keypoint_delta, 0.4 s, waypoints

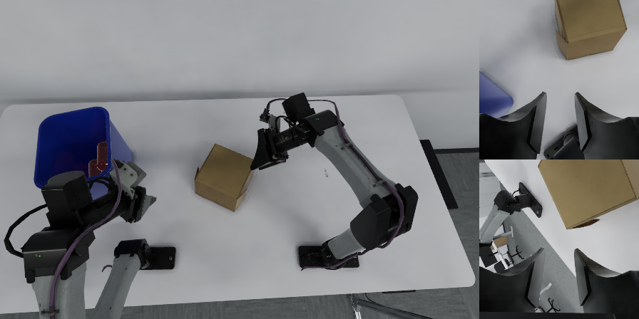R 67 657 274, -76 65 -9, 60 74 29, 39. L -236 611 167, 49 59 64, 79 0 -61, 37. Camera 864, 2 91 41, 100 -2 0

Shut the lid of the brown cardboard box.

done
